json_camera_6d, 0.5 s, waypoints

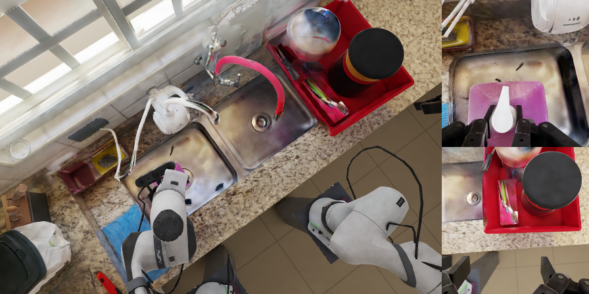R 563 -133 782, -13 -7 99, 86 -50 8, 88. L -178 116 989, -17 -18 97, 88 -47 7, 29. Camera 1214, 0 -16 -99
{"right": {"position": [0.563, -0.133, 0.782], "rotation": [-0.487, -0.864, -0.126, 0.863, -0.498, 0.083], "gripper": 0.088}, "left": {"position": [-0.178, 0.116, 0.989], "rotation": [-0.439, -0.866, -0.239, 0.882, -0.466, 0.068], "gripper": 0.029}}

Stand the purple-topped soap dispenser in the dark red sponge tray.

{"right": {"position": [0.563, -0.133, 0.783], "rotation": [-0.487, -0.864, -0.126, 0.863, -0.498, 0.083], "gripper": 0.088}, "left": {"position": [-0.365, 0.204, 0.956], "rotation": [-0.496, -0.832, -0.249, 0.845, -0.528, 0.083], "gripper": 0.000}}
